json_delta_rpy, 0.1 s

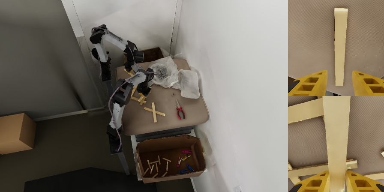R 263 -33 58, -2 -1 -100, 70 -71 -1, 18. L 215 226 60, -2 1 -100, -84 -54 2, 32. Camera 107 -809 1262, 11 53 -84, 98 -21 0

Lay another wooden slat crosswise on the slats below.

{"right": {"position": {"x": 2.5, "y": 2.7, "z": -0.1}, "rotation": {"roll": 0.0, "pitch": -0.1, "yaw": 3.1}, "grip": 0.14}, "left": {"position": {"x": -0.8, "y": 3.0, "z": -8.0}, "rotation": {"roll": 0.2, "pitch": 0.0, "yaw": 0.6}}}
